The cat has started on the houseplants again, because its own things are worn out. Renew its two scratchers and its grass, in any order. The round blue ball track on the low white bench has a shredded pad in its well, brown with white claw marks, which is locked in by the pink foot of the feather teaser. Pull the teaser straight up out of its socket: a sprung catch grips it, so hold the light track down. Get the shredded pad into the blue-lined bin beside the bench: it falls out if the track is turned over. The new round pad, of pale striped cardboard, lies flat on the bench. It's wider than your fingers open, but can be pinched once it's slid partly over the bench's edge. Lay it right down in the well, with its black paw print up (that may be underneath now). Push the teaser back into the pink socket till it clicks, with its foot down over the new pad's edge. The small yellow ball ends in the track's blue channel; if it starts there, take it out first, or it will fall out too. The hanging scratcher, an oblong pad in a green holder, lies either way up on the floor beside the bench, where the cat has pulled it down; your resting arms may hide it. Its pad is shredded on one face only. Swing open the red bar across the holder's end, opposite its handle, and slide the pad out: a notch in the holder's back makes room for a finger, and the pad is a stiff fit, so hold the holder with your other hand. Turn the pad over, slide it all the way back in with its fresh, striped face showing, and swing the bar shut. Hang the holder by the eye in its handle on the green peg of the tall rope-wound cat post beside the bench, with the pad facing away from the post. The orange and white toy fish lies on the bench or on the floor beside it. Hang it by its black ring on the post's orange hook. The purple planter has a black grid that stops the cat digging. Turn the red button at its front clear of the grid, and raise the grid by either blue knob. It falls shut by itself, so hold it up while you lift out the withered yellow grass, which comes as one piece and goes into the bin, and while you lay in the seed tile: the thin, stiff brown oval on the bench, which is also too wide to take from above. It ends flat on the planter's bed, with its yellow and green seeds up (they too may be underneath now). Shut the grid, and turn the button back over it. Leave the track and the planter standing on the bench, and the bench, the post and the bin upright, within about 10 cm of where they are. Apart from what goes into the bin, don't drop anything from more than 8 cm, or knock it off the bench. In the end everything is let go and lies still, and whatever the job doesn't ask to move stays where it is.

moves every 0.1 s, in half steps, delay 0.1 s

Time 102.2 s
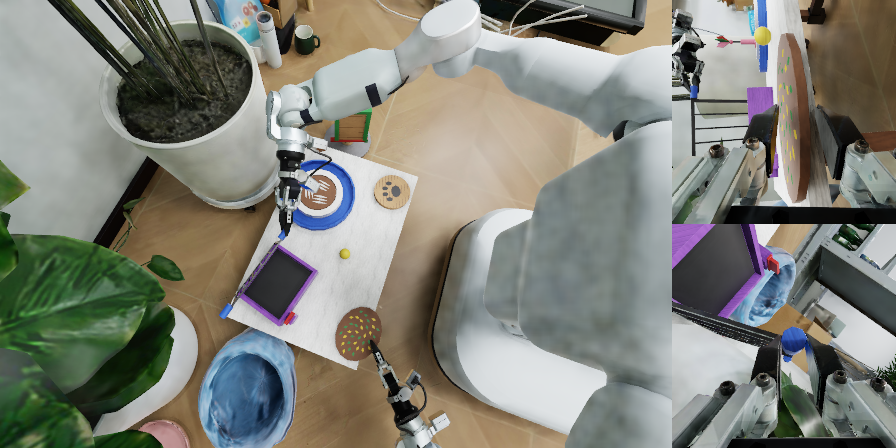C572 R468665296493536407551421466017e557605379 L524711232458517589509598485027e549609147

L499484502500500500489e512484489
L499484502498500499488
L501484504498502499493
L497490503500500500490
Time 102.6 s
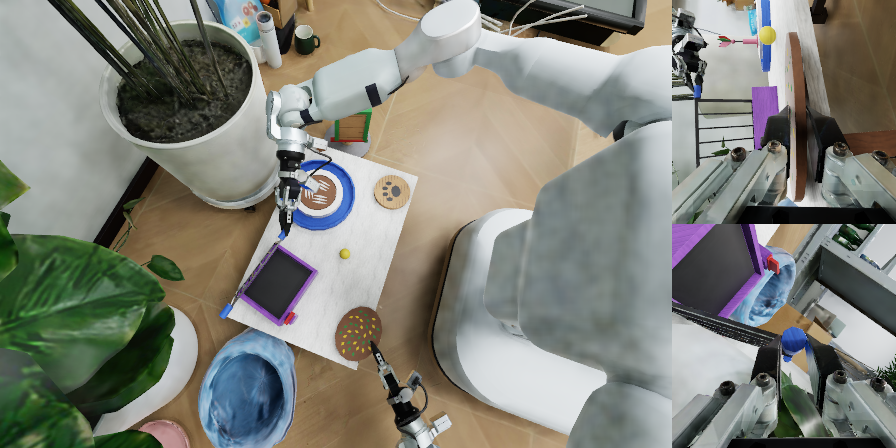C572 R468665296493536407551421466017e557605379 L524707233458518589509598484009e551606145

L497498501500500500493
L500500500500500500494
L500500500500500500494
L500500500500500500494
L500480500
L500460500
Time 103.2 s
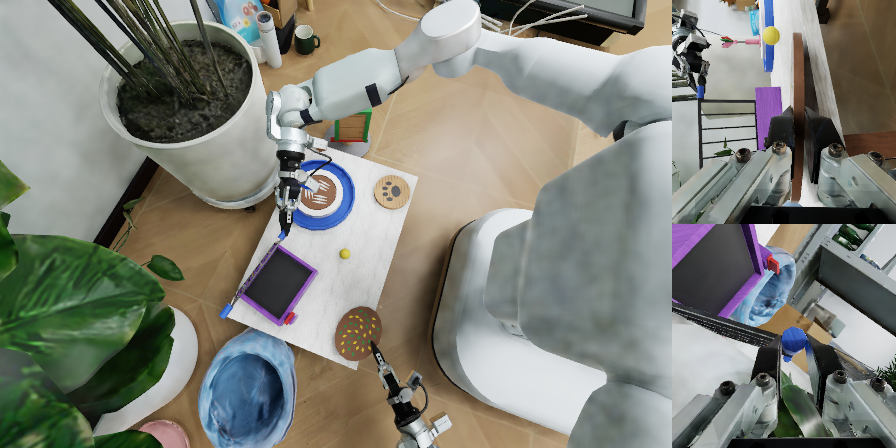C572 R468665296493536407551421466017e557605379 L523706233458518589509598484007e551604145

L499450502
L499450504
L499470504
L499488504
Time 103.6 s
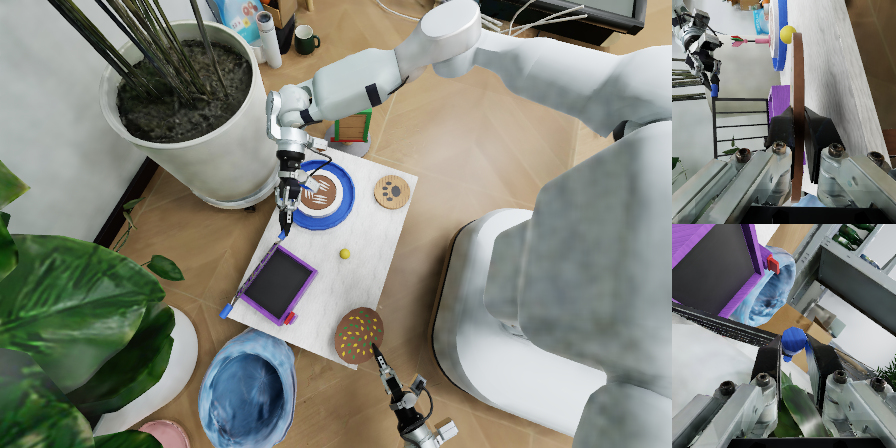C572 R468665296493536407551421466017e557605379 L523697232458518589509598484007e552597142

L501498503
hold
hold
L472474529492494504494
L442448555487488508494
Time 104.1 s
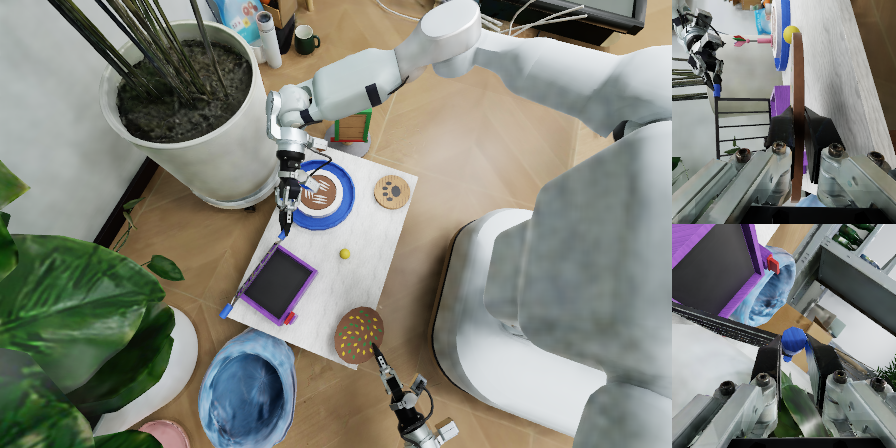C572 R468665296493536407551421466017e557605379 L522697233457519588508598482007e552595142

L436434561494488506494
L446448550497492501494
L448458542497492501494
L465470529
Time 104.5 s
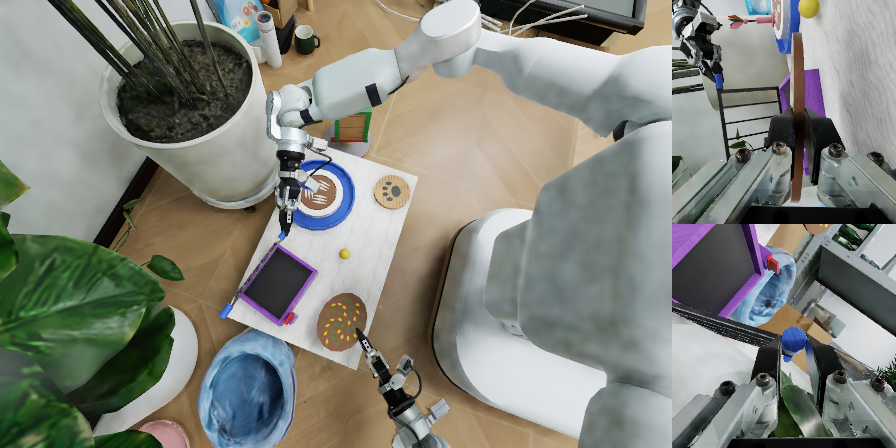C572 R468665296493536407551421466017e557605379 L512688242451524584507597477007e554588141

L464474528500496500494
L449478528497494497494
L440466537498494499494
L462476526
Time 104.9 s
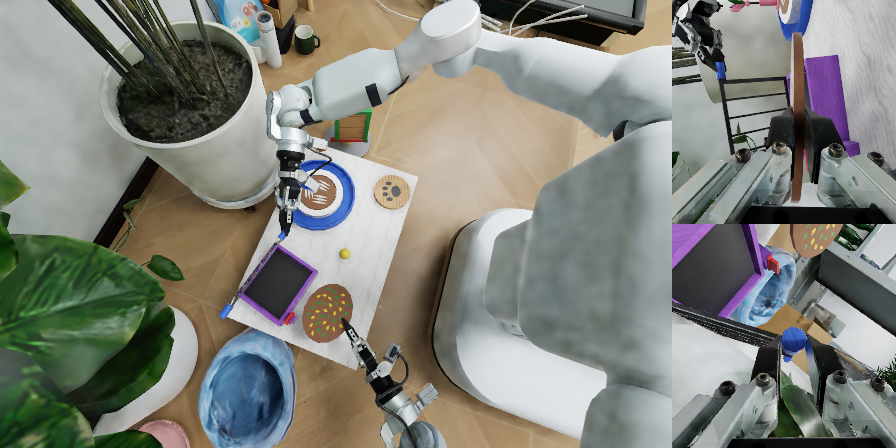C572 R468665296493536407551421466017e557605379 L501683249447526581509596475007e554587140

L460480527501498498494
L446488531498494493494
L434476540499494496494
L462482527
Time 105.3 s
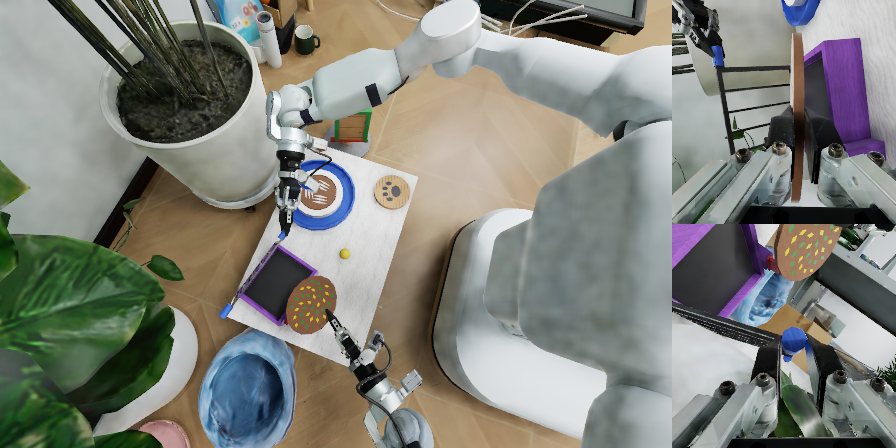C572 R468665296493536407551421466017e557605379 L491680254445529578513596474007e553588141

L458488524499496497494
L446500531494492492494
L439488539496492494494
L458488526
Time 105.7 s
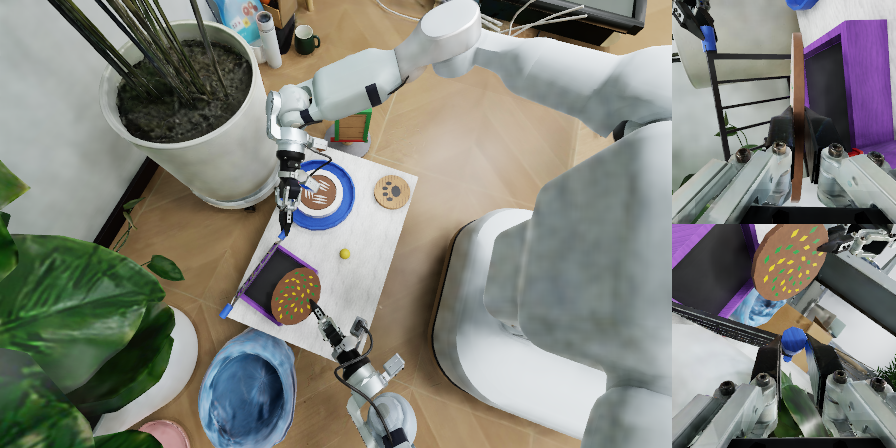C572 R468665296493536407551421466017e557605379 L481680259443534575519594472007e550591142

L466496520499496496494
L465506516498494493494
L467498519497496497494e496524507
L472500514497496497494e498522506
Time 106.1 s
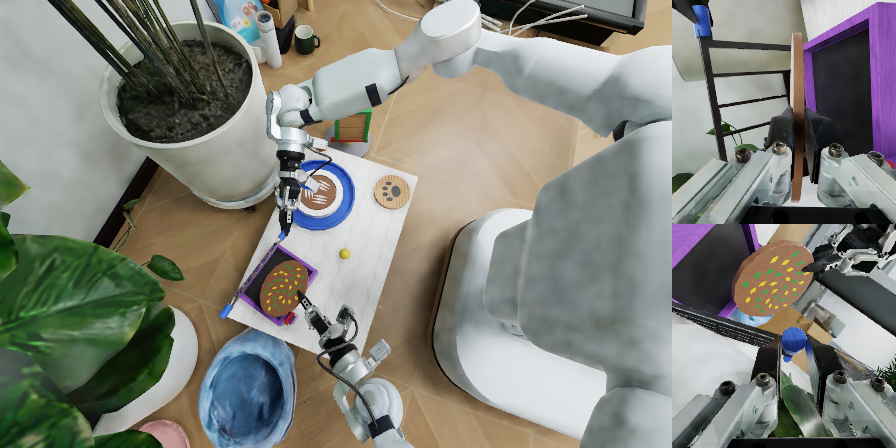C572 R468665296493536407551421466017e557605379 L475679263442537573523593472007e547595144

L479500512
L485502508499498497494
L485504506
L483500507498498499494
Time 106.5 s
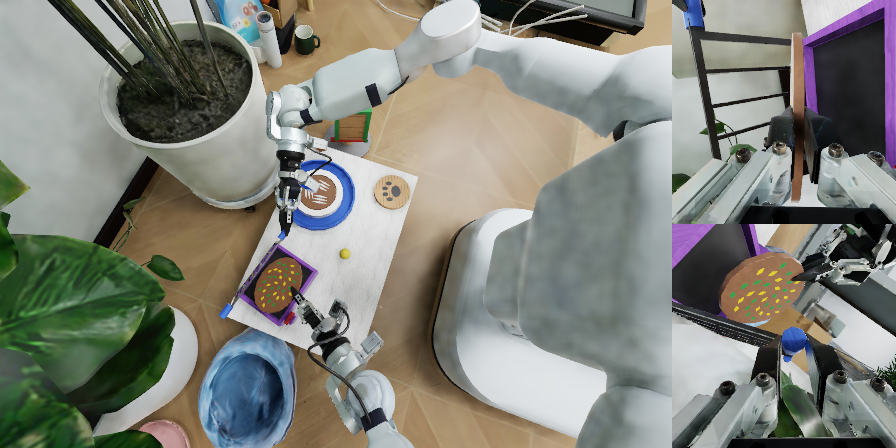C572 R468665296493536407551421466017e557605379 L471680266441539571526592470007e546598145

L485502506499498497494
L485498508499498497494
L490498505
L495498503
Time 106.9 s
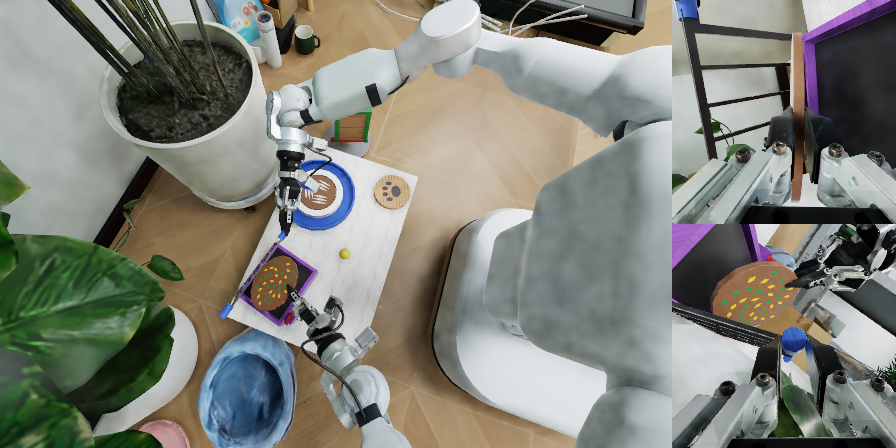C572 R468665296493536407551421466017e557605379 L468680267441541569528591470007e545600146

hold
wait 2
L496518505
L491534508
L492542506
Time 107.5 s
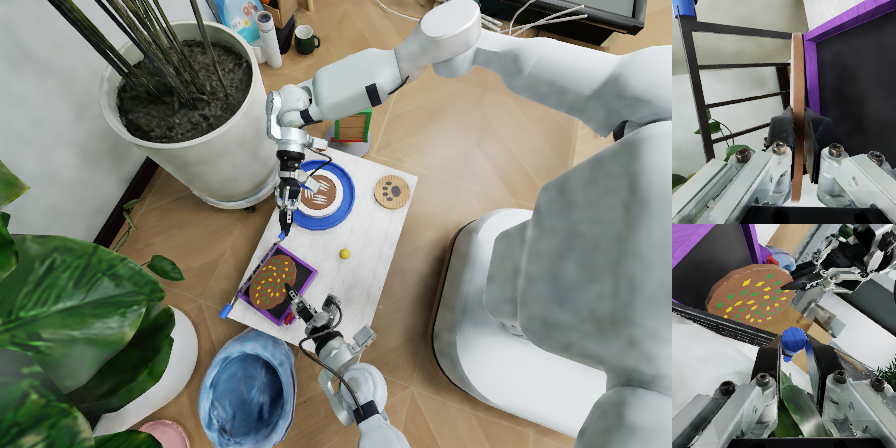C572 R468665296493536407551421466017e557605379 L467682268441541569527591470007e544601147

L493542502
L497530503
L499522502
L499516502
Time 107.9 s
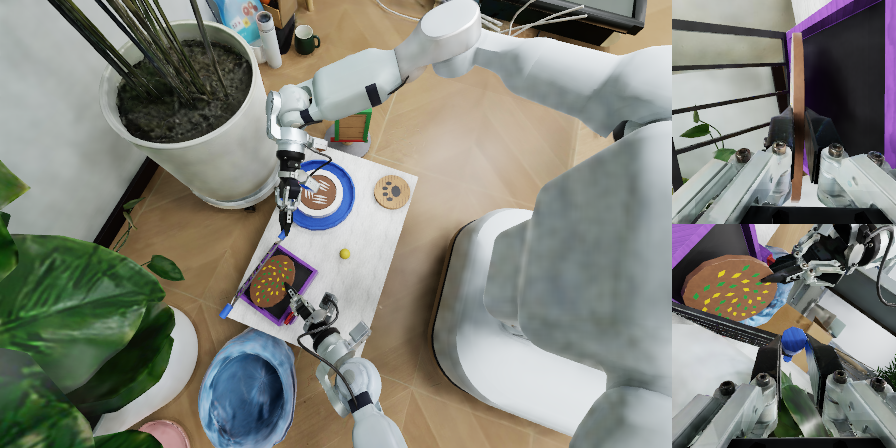C572 R468665296493536407551421466017e557605379 L465689269440541569528591470007e542606150

L501518503
L502520501498500499514
L504524499499500497509
L503524497499500497511
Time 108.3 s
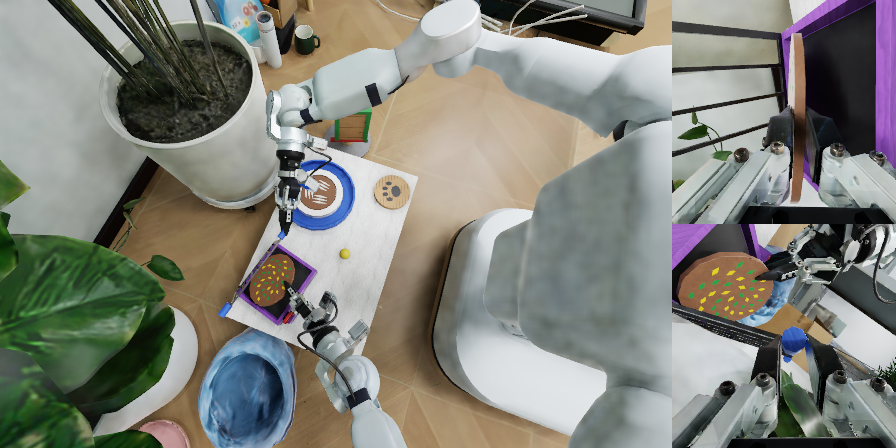C572 R468666296492536407551421465017e557605379 L465690270440540569527592470008e541608151

L503518499498500499506
L514510488
L525504476
L529502469
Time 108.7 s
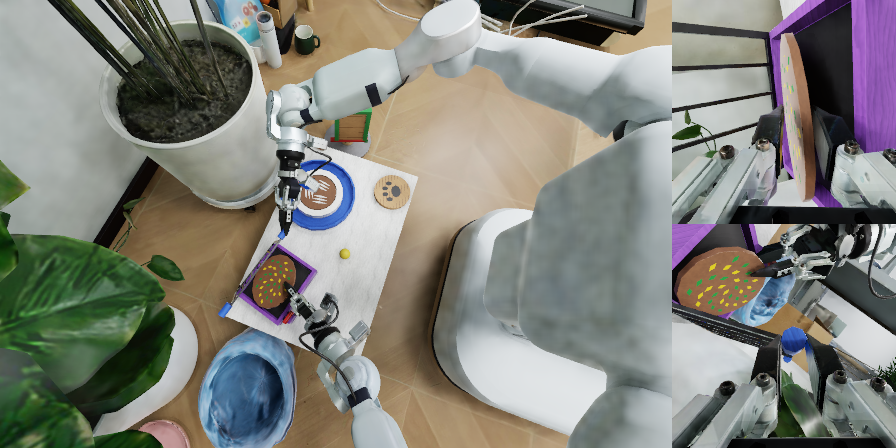C572 R468666296492536407551421465017e557605379 L465693269440541569528591469019e541608151

L530500472
L530500472
L530502472
L523482482
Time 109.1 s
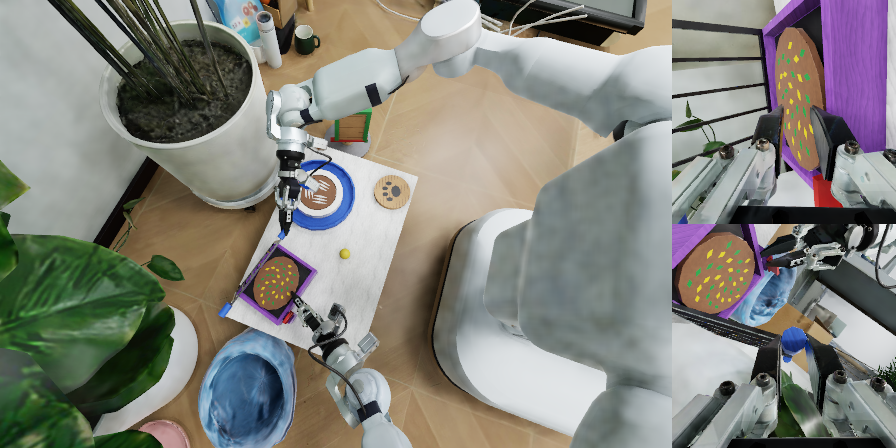C572 R468665296493536407551421465017e557605379 L470693263440541569528591469019e545604148

L515460492
L503434505
L491418514
L494444513
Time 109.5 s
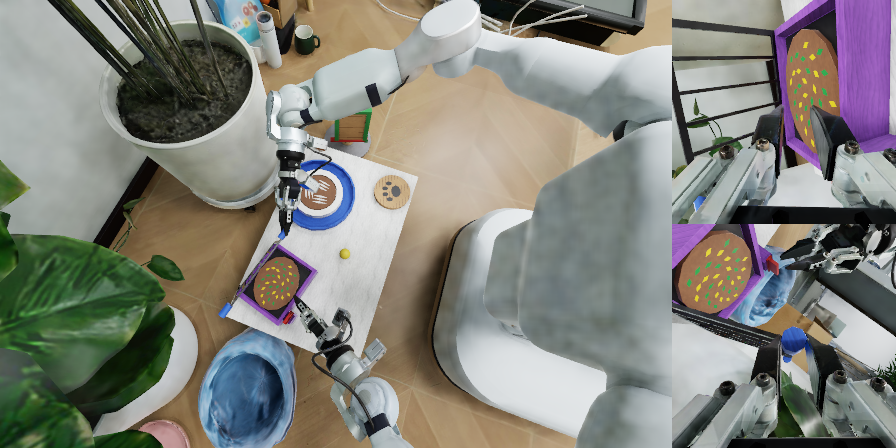C572 R468665296493536407551421466017e557605379 L473685260441543568529591468019e548597144

L498476508
hold
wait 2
R514508490510500514490 L503494484497500484500
R530518480519500527490 L502488469491502470500
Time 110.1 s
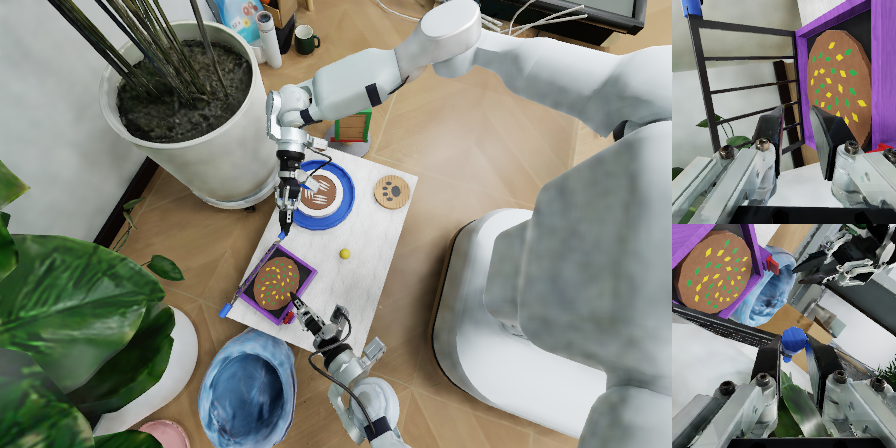C572 R469666295492537407552423465017e558605380 L472680261442544568531590468019e549594143

R537522476521500532490 L492476466488502471500
R538524479521500532490 L491476470490502472500
R536528480521500532490e541486535 L492482472491502470500
R533530481521500532490e537488529 L487486470489500469500
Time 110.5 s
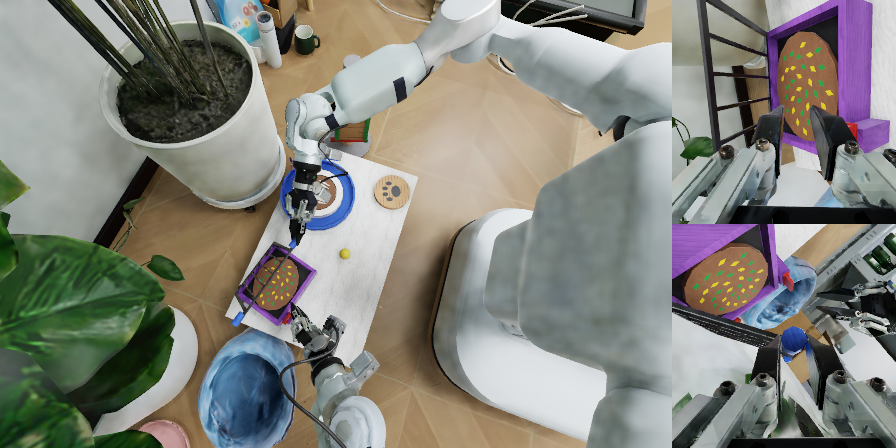C572 R475670291482548414568442454017e567604388 L474678254457562565551577461019e552587141

R533534483521500532490 L484488472488500471500
R531536483521500532490 L483490474488502471500
R528538486521500532490 L483494475489502469500
R526540485521500532490 L478494476489500469500
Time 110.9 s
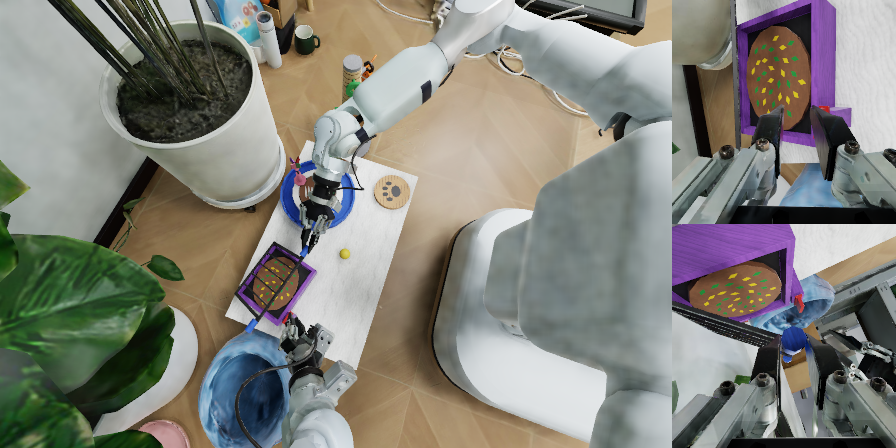C572 R480677287470555422579468447017e574604393 L474678248475577559568557454019e550588142

R523542488519500531490 L478498478489500469500
R522544490519500531490 L477502480491500470500
R520546492519500531490 L476504484489500469500
R517548493521500532490 L476506484489500469500
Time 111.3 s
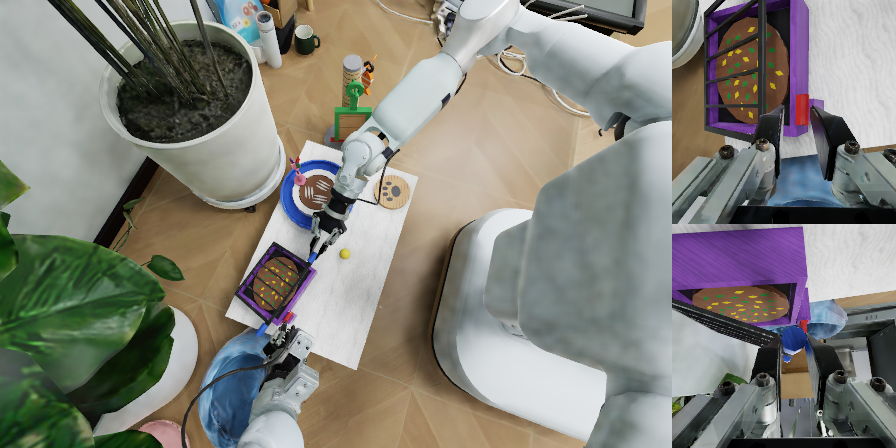C572 R484684285458557430583493445017e578605394 L472678244494584554577538450019e543593146

R512546495519500527490 L473508487489500469500
R509542497515502524490 L471512484490498467500e438538555
R507540498513502523490 L471512491490498467500e435532563
R507538498514500521490 L470514488488498467500
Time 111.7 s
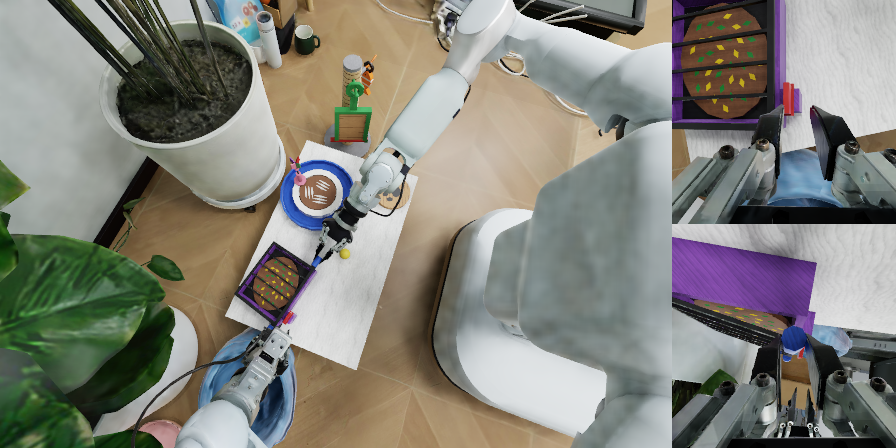C572 R486694284445556438582521446017e579610393 L469680241519587545583510445019e530601157

R506524500509500511520 L477510493494498481500
R504510501501500503520e507512498 L487506496
R501506503500502500516e508510501 L497502495
R497506510502504501506
